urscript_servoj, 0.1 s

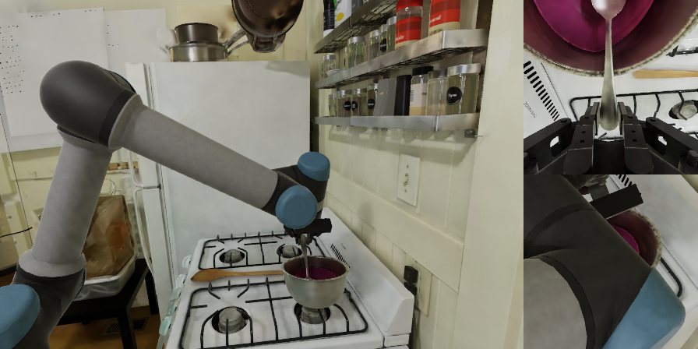R joints -191 -66 97 -126 -63 103, 663 126 146, 17 44 -88, -92 38 1, 21. Camera 262 -520 517, 38 90 -22, 92 -40 -4
servoj([-3.3291, -1.1516, 1.6913, -2.2024, -1.0934, 1.7996])
rq_move(193)

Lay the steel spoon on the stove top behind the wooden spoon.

servoj([-3.2938, -1.1636, 1.6274, -2.1169, -1.1925, 1.8242])
rq_move(255)
